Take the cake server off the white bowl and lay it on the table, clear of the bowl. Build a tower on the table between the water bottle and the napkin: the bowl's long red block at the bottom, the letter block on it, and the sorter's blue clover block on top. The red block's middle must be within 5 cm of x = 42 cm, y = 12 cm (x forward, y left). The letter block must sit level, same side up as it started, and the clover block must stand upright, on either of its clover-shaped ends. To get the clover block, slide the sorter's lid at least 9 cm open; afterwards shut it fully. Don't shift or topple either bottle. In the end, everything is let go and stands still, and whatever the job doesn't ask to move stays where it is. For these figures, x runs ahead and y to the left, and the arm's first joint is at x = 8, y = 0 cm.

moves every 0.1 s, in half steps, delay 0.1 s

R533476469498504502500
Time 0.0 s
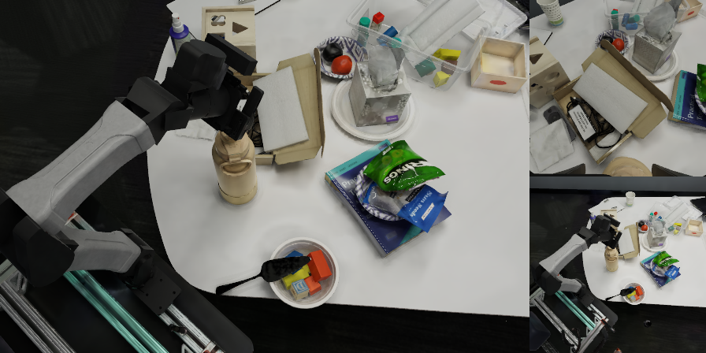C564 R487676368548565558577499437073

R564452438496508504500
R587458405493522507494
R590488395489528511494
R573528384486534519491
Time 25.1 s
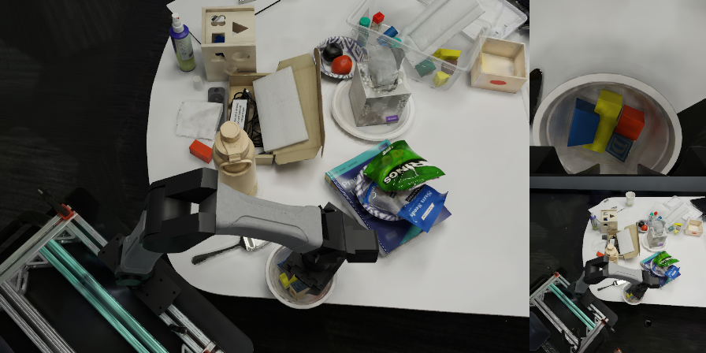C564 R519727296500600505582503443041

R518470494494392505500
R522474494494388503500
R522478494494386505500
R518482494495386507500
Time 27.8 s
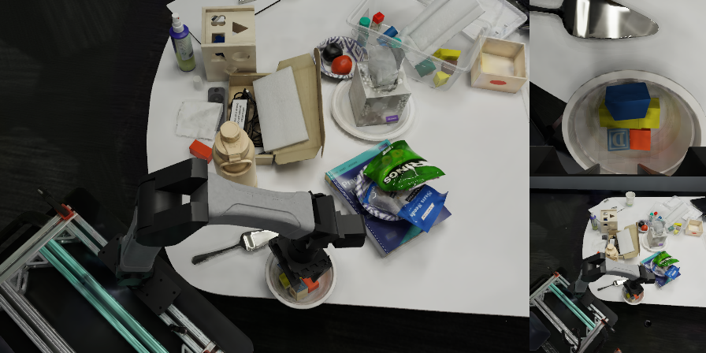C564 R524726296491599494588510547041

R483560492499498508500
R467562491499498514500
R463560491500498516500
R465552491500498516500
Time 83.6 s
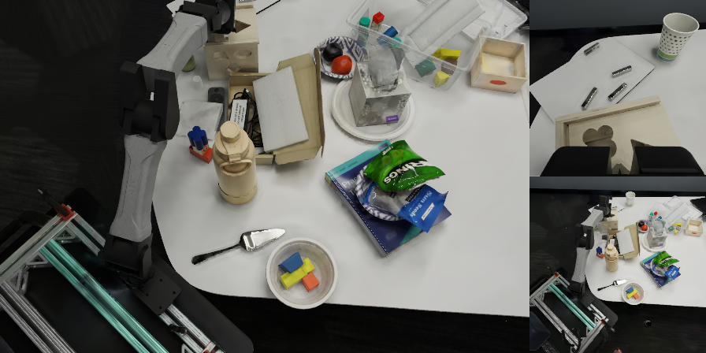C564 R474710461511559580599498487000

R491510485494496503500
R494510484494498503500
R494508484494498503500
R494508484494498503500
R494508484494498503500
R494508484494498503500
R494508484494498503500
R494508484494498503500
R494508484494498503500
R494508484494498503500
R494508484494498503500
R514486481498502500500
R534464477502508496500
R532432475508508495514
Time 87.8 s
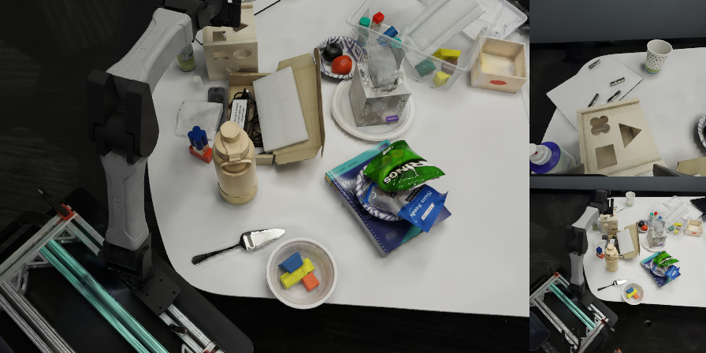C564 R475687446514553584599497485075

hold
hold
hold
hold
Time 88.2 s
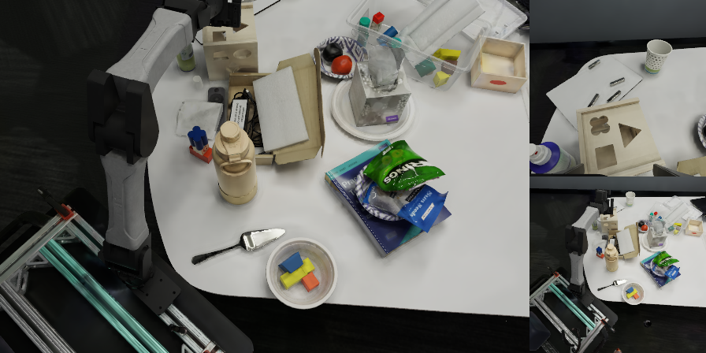C564 R475687446514553584599497485075

done
